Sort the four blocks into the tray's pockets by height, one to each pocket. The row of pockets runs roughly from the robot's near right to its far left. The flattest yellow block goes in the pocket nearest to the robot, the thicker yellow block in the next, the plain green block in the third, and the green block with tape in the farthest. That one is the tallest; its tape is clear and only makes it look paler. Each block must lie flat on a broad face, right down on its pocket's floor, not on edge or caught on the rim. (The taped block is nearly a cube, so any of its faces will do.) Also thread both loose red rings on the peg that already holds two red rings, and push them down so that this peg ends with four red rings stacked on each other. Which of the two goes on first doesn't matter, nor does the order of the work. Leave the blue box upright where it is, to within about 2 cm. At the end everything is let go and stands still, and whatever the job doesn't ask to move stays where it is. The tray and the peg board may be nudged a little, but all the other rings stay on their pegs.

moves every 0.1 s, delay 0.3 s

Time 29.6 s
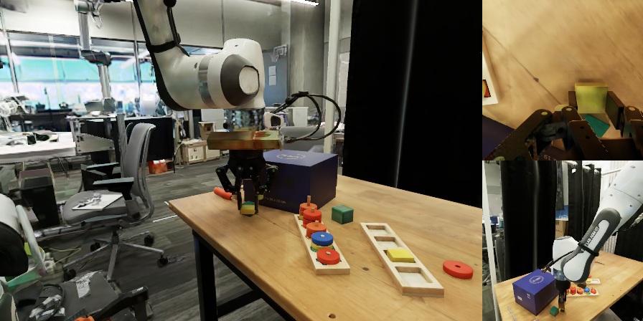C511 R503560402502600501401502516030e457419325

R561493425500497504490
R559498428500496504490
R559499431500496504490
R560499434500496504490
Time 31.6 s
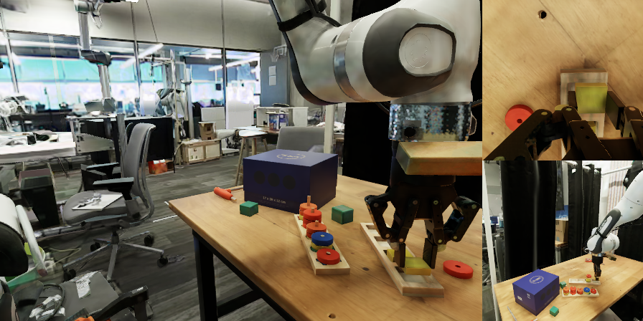C511 R559561342501600498401501514030e472422312

R502502501
hold
hold
hold
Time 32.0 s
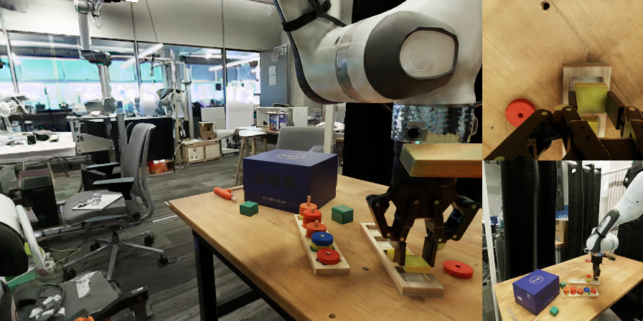C511 R560561343500600500401500513030e473422312

R498499500
R498499500
R498499499
R498499499
R498499499
R498499499
R499502500
R499504500
R499505500
R499507500
R499507500
R500508500
R501507500
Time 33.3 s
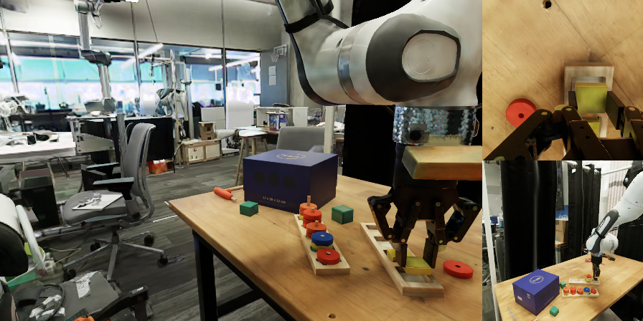C511 R560562344500600500401500512030e474423312

R501507501
R502507501
R502507501
R503506501
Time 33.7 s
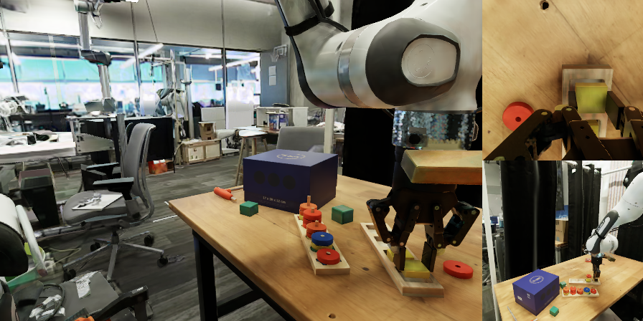C511 R560563343499600500401499512030e475423313

R503505501
R503504501
R503504501
R503504502
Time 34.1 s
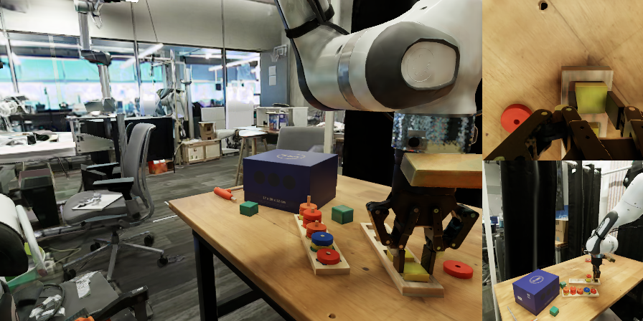C511 R559564343499600500401499512030e475424313

R502503501
R501503501
hold
hold
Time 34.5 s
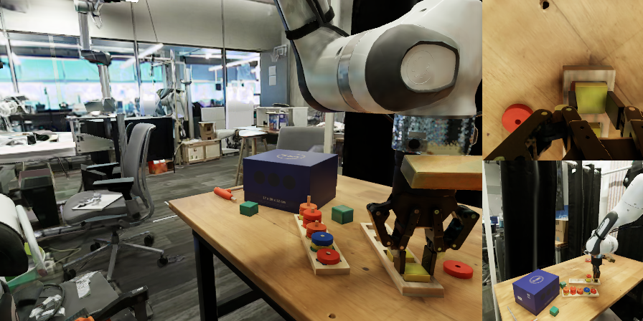C511 R560565343500600500401500512030e475424313

hold
hold
hold
R500499500500500500523
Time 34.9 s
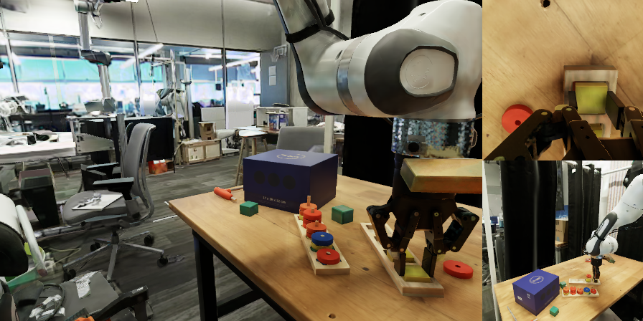C511 R560566344500600500401500512030e476424313

R500499500500500500523
R500499500500500500523
R500499500500500500517
R499490499500500500509
R497481499
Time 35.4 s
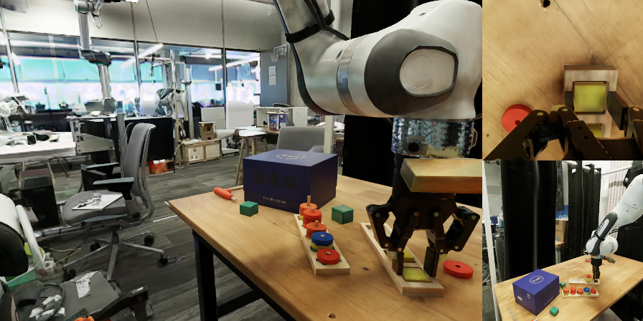C511 R560566344500600500401500512040e476424313

R505464501500499500500
R512449503
R531453507499497502500
R548463510498496502500
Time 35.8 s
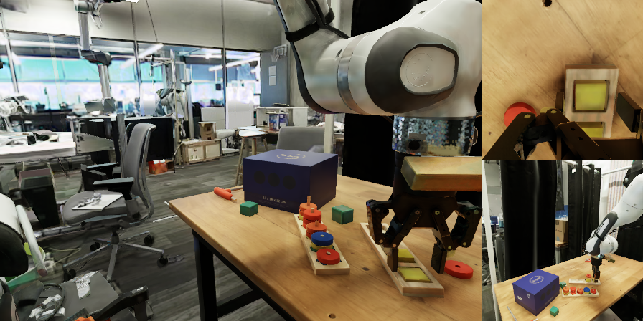C511 R561564344501600501401501512053e475424313

R551486509498496502500
R549506508498497503500
R533521504497498503500
R520526502497498504500
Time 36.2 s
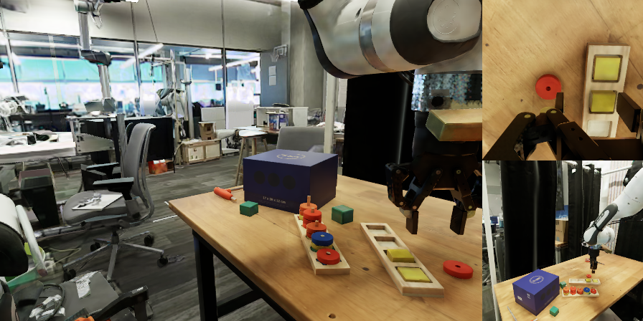C511 R570550347502600502401502511053e474423312

R509520501497499503500
R504510500498499503500
R502503500
R501499499
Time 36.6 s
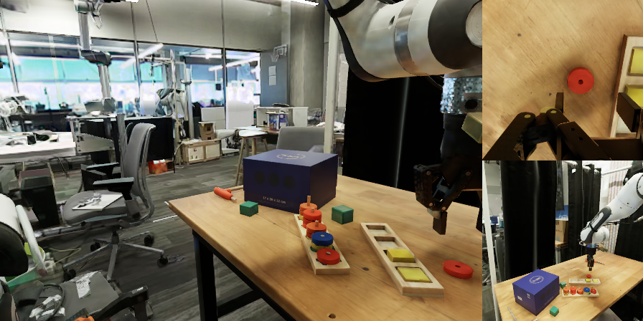C511 R580554349502600502400501509053e481428314

hold
hold
R499500498
hold
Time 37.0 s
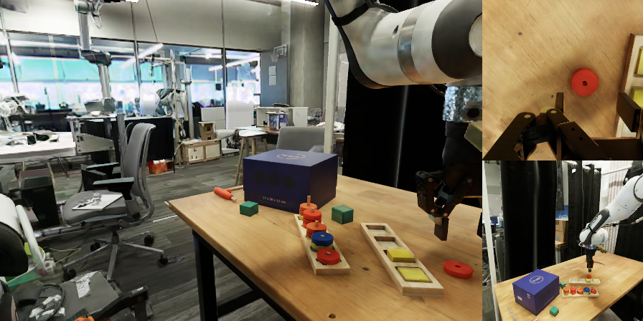C511 R581556349501600501400501509053e483430315

hold
R501501499
hold
hold
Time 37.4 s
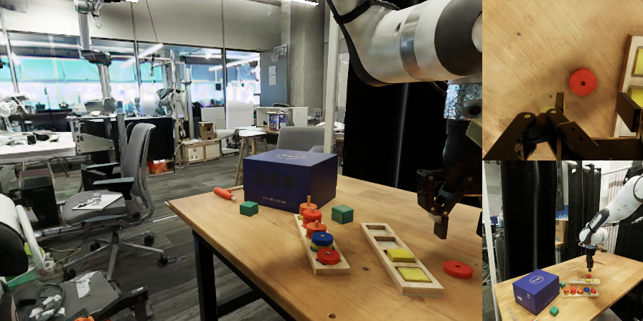C511 R580555349499600501400499509053e483430315

hold
hold
hold
R499508500
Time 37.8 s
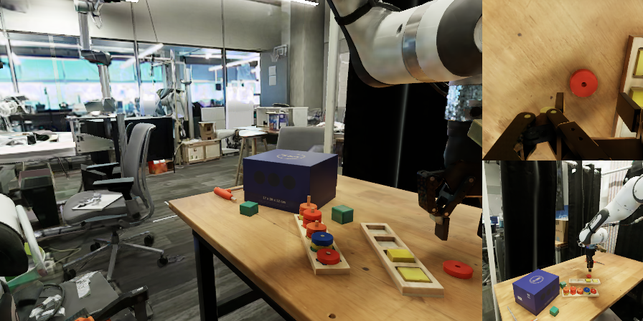C511 R580556349499600500400499508053e484430315

R500517501
R500527501
R501533502
R504530503
R505525503501500497500
R506516503501500497500
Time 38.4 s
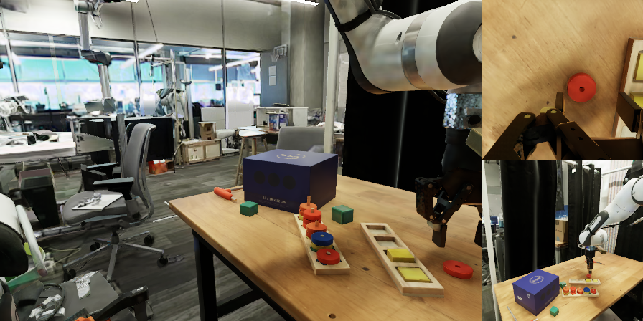C511 R579560348498600499400498508053e485432316

R506510503501501497500
R506504502501501497500
R506502502501501497500
R506501502501501497500
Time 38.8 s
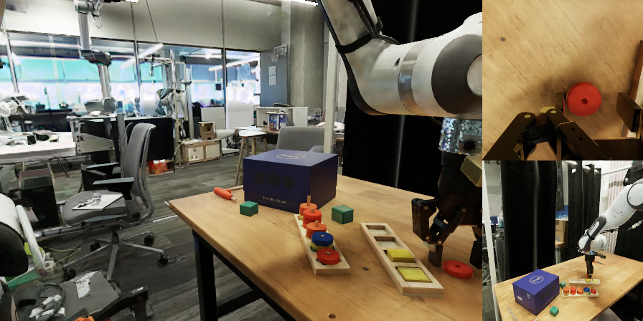C511 R579567349497600499400497508053e488435317

R505501502501501497500
R505501502501501497500
R504502502501501497500
R503502501
hold
R499501500500501499460
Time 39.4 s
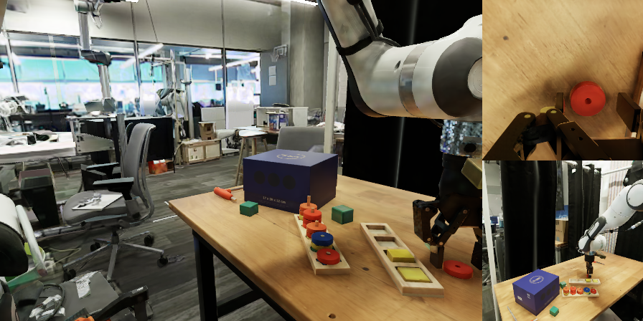C511 R580567349498600499400498508053e489435317

R498500500500501500460
R497499500500501500460
R497499500500500500460
R497499500500500500463
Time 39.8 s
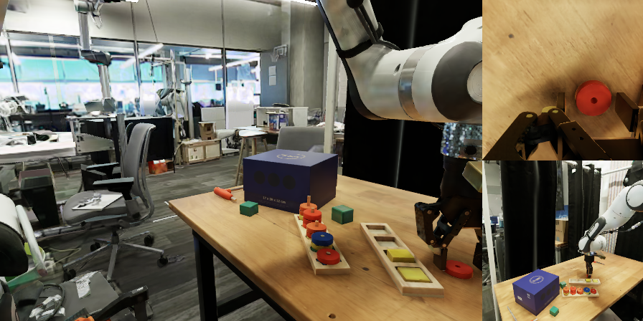C511 R581568349500600500400500508046e489436318

R497499500500500500464
R496491499500500500464
R494483499
R490465503
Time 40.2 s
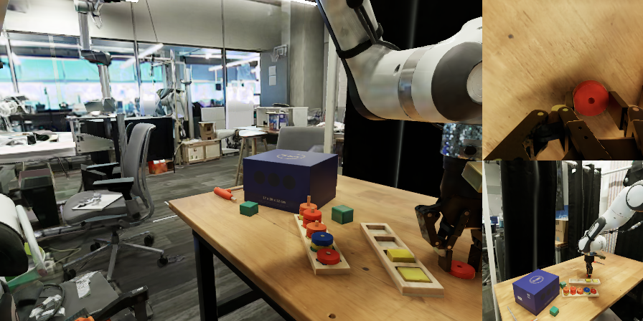C511 R581568349500600500400500508036e489435318

R486448507
R470441519500498502490
R454441529499497503490
R436455540499497504490
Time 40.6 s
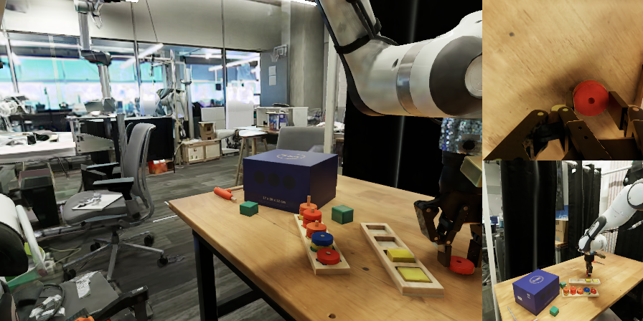C511 R581565350501600501400501508036e487433317

R424469547498497504490
R417483549498497504490
R416491549497496503490
R423496543498497503490
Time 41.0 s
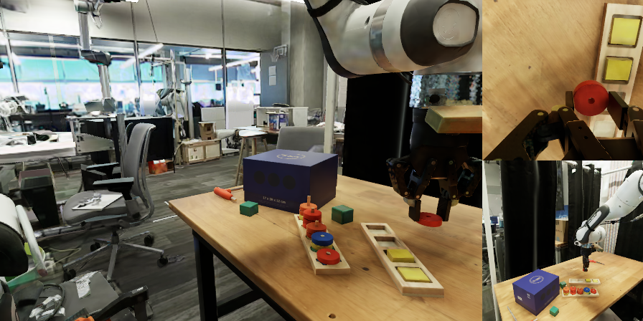C511 R571550361500600502400500507036e477426316

R433498539498498501490
R449501529
R462503523499499500490
R478506512
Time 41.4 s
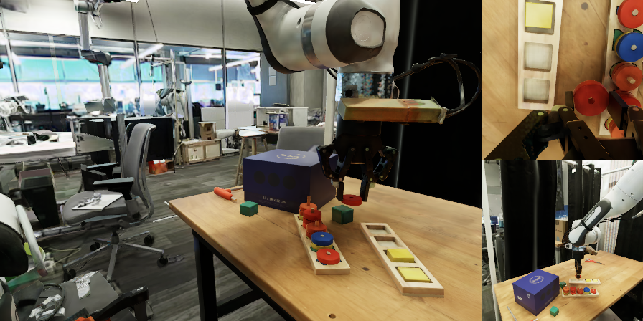C511 R546549378496600501400496503036e467421318

R490507505
R499504500
R502501499
R504499500
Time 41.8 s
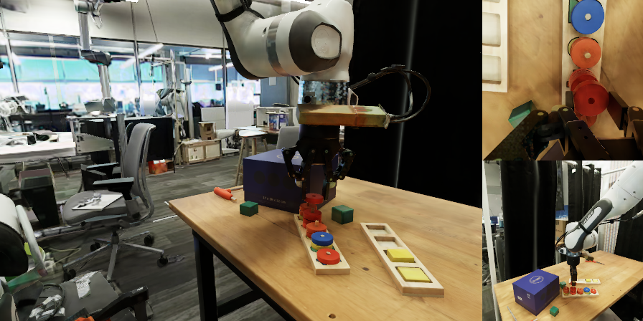C511 R533551386495600500400495502036e463420319

R504498501
R504498501
R504498501
R504498501
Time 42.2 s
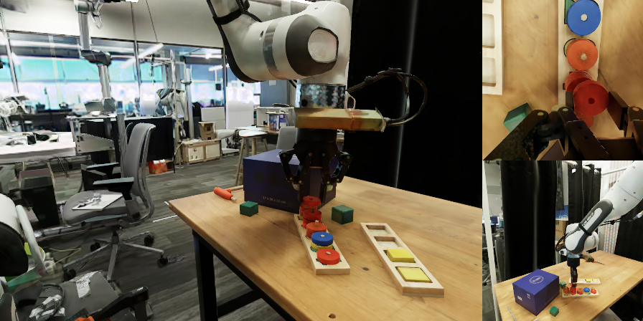C511 R533552386495600500400495502036e463420319

R504498501
R503498501
R502498502
R501499502
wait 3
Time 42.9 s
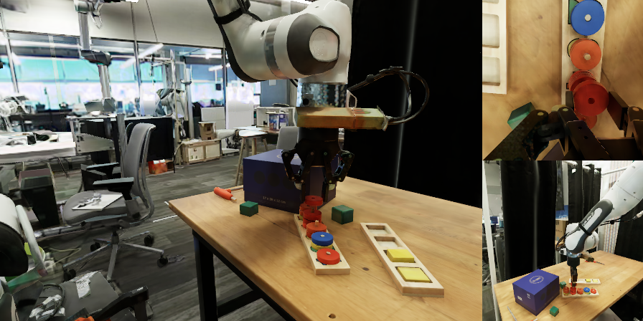C511 R534552386496600500400496502036e463420319

hold
R500502500
R500503500
R500505501
R501507502
R501507503
R501507503
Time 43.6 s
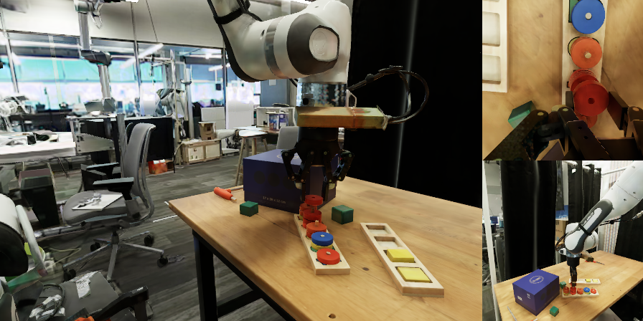C511 R534552386496600500400496502036e463420320

R501506502
R502505502
R502505502
R502505502
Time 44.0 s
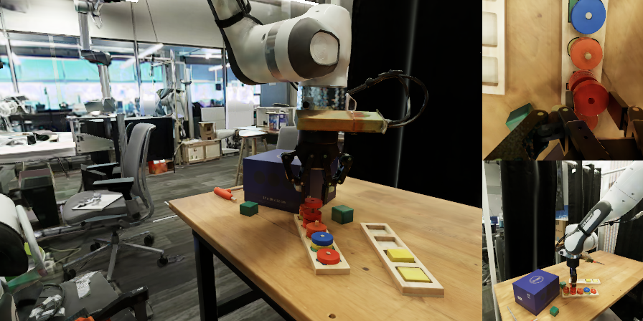C511 R533554386495600499400495502036e464420320

R502505502
R502505502
R502505502
R502505502
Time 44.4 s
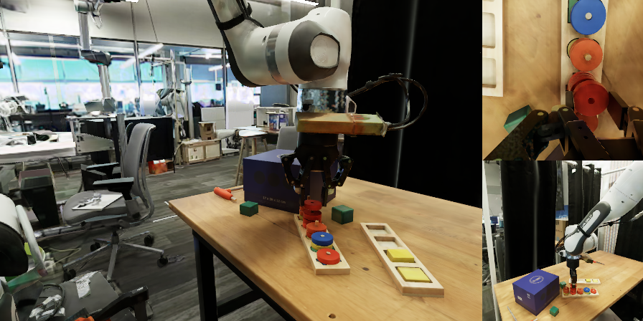C511 R533555386495600499400495502036e465421321

R502505502
R502505502
R502505502
R502505502
R501505501
R500504500
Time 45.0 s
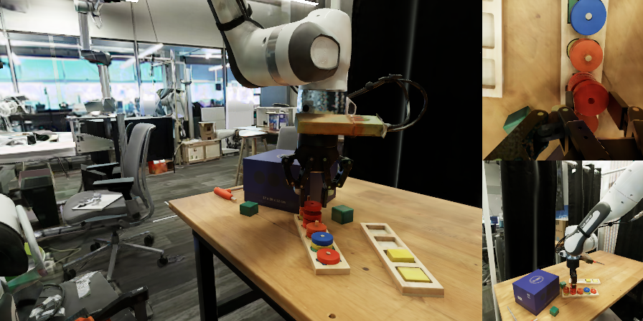C511 R533555386495600499400495502036e465421321

hold
hold
R500497500
R500497499
